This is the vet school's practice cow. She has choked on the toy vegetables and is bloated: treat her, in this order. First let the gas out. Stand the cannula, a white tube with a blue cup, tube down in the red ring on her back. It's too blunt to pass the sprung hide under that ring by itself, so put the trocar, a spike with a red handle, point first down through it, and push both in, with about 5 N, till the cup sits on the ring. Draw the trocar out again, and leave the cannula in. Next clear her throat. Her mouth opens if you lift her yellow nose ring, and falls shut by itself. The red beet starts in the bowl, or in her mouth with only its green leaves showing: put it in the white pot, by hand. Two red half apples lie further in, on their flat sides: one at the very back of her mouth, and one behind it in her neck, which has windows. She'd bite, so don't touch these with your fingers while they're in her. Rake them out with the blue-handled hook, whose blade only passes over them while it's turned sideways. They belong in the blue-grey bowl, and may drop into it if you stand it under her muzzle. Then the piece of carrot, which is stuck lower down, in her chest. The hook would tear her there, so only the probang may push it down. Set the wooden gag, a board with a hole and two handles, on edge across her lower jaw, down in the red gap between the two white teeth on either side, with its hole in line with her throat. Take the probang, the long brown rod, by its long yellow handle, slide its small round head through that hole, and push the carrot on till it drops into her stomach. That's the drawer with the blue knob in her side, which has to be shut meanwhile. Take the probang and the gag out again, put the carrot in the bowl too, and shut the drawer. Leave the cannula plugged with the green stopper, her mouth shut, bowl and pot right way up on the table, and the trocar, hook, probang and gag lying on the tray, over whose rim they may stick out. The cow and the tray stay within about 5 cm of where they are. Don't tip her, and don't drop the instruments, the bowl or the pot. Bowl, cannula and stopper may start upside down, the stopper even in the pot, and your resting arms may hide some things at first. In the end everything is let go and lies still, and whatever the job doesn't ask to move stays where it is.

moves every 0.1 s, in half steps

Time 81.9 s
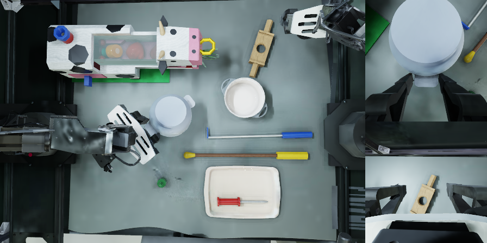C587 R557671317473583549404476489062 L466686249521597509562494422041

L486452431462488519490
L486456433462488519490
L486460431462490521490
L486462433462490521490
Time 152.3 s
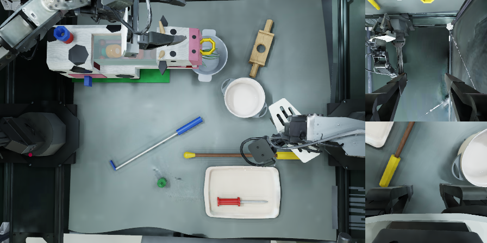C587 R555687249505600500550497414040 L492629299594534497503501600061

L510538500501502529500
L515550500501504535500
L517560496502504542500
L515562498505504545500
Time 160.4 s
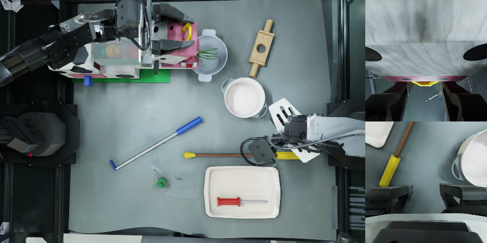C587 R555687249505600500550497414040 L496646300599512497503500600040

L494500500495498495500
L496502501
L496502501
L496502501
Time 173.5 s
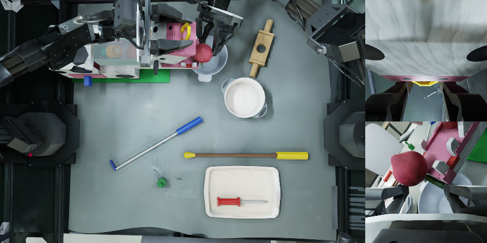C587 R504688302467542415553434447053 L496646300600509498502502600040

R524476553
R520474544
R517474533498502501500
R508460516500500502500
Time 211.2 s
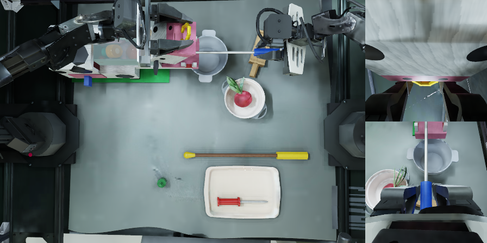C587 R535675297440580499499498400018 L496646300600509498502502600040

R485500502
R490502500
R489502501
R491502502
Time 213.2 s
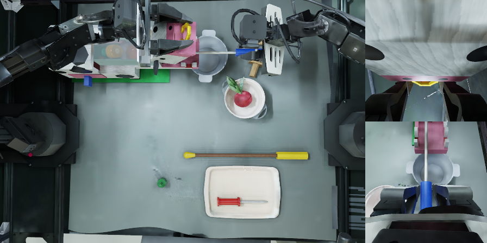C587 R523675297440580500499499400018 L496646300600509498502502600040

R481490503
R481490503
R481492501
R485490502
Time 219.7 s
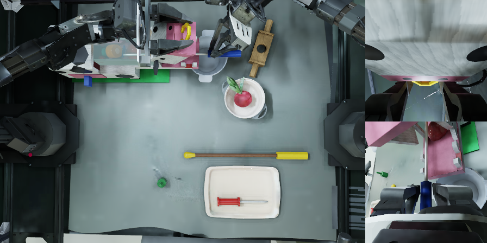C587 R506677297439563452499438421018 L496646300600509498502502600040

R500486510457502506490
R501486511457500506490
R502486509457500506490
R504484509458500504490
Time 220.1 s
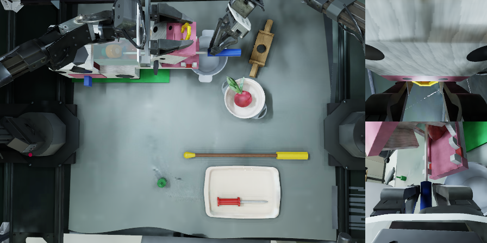C587 R506677297438547437499420440018 L496646300600509498502502600040

R502484509460500504490
R504484509457498506490
R503484511459500506490
R503484511459500506490
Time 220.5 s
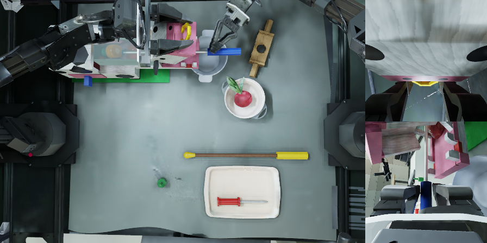C587 R506677298438529427499407463018 L496646300600509498502502600040

R505482512459500506490
R505484512457500506490
R506482510459500506490
R505482512464500505490
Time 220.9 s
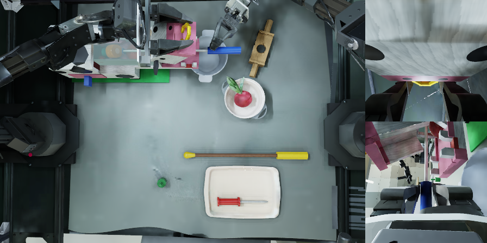C587 R506677299438509422500401488018 L496646300600509498502502600040

R504482509469500507490
R506482510476500506490
R530480505486498505490
R553476503497498505490
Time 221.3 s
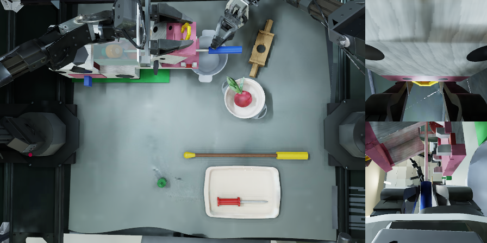C587 R508677299438498421500400502018 L496646300600509498502502600040

R569478503
R576476502
R576478500
R577478498
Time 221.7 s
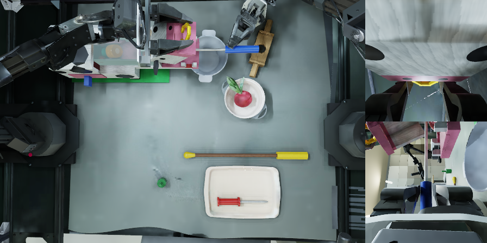C587 R519677299438498421500400503018 L496646300600509498502502600040

R577478497
R577478497
R577480497
R577480497
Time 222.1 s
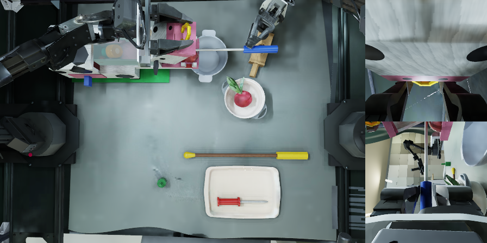C587 R531677299438498421500400503018 L496646300600509498502502600040

R571480495501500502490
R565482496
R555482495
R549482496
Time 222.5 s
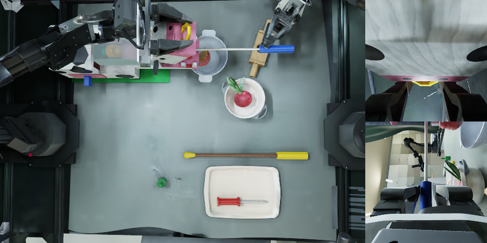C587 R540677299438498422500400503018 L496646300600509498502502600040

R547482495
R547484495
R547484495
R547484495
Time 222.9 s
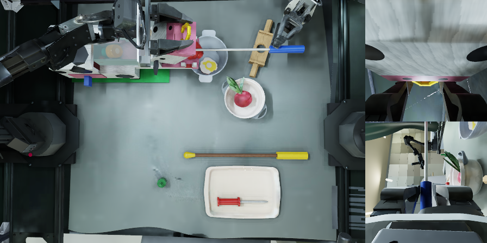C587 R547677299438498422500400503018 L496646300600509498502502600040

R547484495
R542484496
R532484494
R528484495
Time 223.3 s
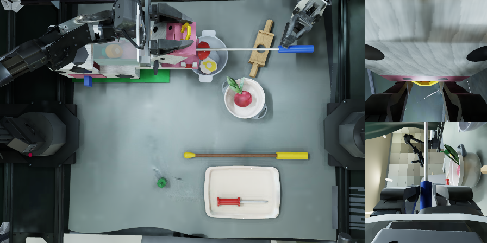C587 R552677299438498422500400503018 L496646300600509498502502600040

R526486494
R528484497
R526486494
R517490496
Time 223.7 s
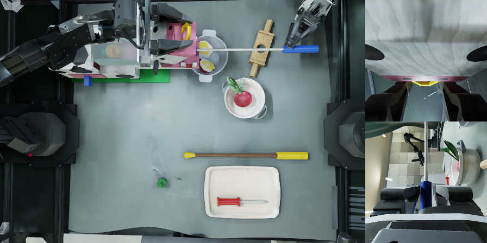C587 R555677299438498422500400503018 L496646300600509498502502600040

R508494500
R506494500
R507494498
R506494500
R505494497
R504492499
R504492499
R506494500
R506492500
R506494500
R506492500
R504494499
R504494499
R506494500
R506492500
R506494500
R506494500
R506494500
R506492500
R507494498
R506494500
R504492499
R504492499
R505494497
R506494500
R506494500
R530488497
R553484495
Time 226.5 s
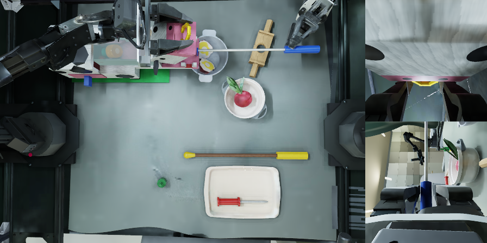C587 R557677298438498421500400502018 L496646300600509498502502600040

R574480492501498504490
R581476489502496507490
R564478475505484514490
R547482462508476518490
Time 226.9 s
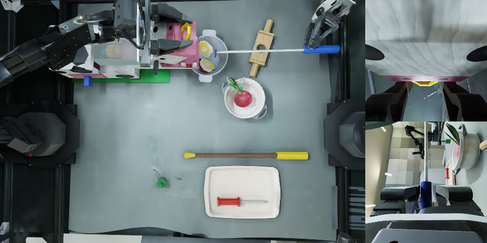C587 R568676297442497419504400500018 L496646300600509498502502600040

R522486452509468523490
R511488449508464525490
R499490446508462527490
R493492447508462527490
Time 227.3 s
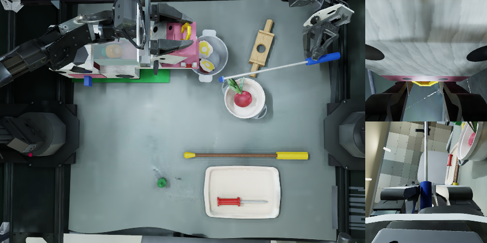C587 R569676289459496409519402496018 L496646300600509498502502600040

R488494450508462527490
R484494449508462527490
R482496450508462527490
R479496452508462527490
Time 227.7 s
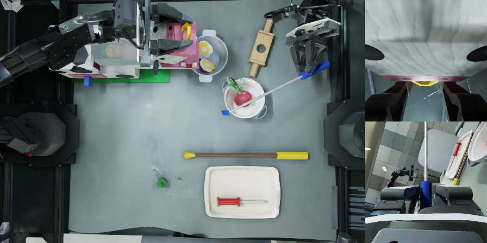C587 R565676281481497402535406496018 L496646300600509498502502600040

R477498453508464527490
R475498452508464527490
R475498452510464527490
R474498454510462527490
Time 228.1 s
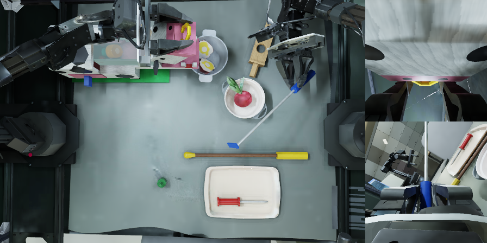C587 R560677272502501400549413500018 L496646300600509498502502600040

R474498454510462527490
R472498454510464527490
R472498454509464529490
R470496453509464529490
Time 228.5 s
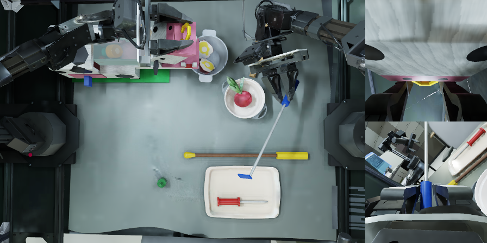C587 R554679264523509403562422507018 L496646300600509498502502600040

R470496453509462529490
R470496453509462529490
R470496453509462529490
R470498453509464529490
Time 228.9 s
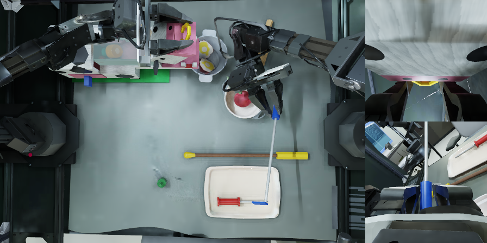C587 R548681255541518411571432519018 L496646300600509498502502600040

R474498456508466527490
R476496463506470524490
R481494470505474522490
R485494478504480517490
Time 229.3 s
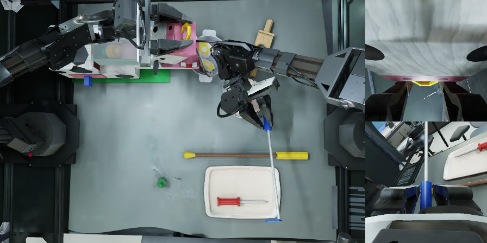C587 R544682248553528420575440529018 L496646300600509498502502600040

R490494483503484513490
R491494485503488511490
R493494488501490511490
R495494488502490509490
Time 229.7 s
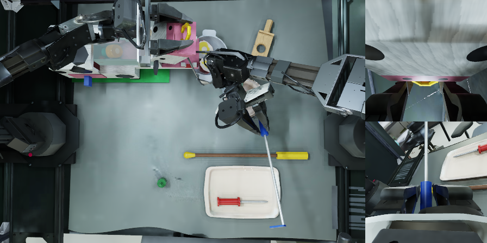C587 R542683245556532423576444533018 L496646300600509498502502600040

R495494488502488509490
R492494490502488509490
R496492493500492506490
R500490498
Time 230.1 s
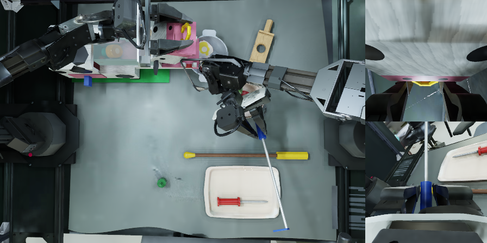C587 R541683243558535427577446535018 L496646300600509498502502600040

R501492502
R501492502
R501490502
R503492503
R503492503
R503490503
R503490503
R503490503
R503490503
R503490503
R503490503
R501492502
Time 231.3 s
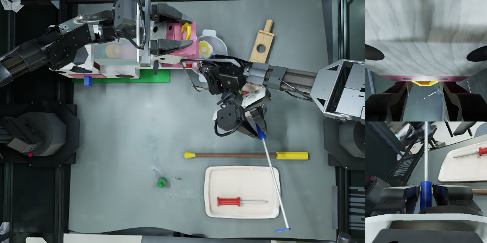C587 R541683243559534427576447536018 L496646300600509498502502600040

R501492502
R500496502
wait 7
R489504485504488509490
R479510468506476518490
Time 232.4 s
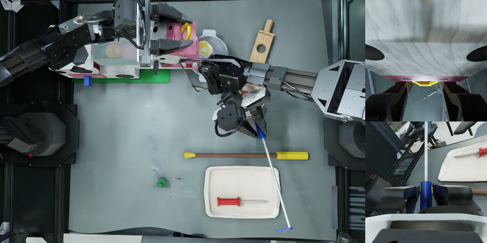C587 R540682243560537429577449538018 L496646300600509498502502600040

R471516452507468522490
R469518443506464524490
R469522441504464526490
R471526443504464524490
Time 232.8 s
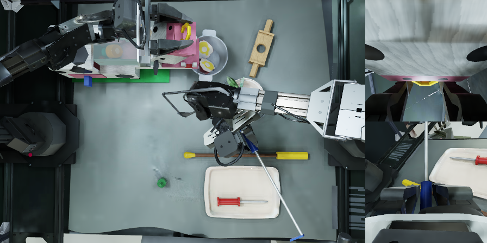C587 R535684234566550444575461553018 L496646300600509498502502600040

R473526442502462523490
R475526442501462521490
R478524441499462520490
R480520439499462520490
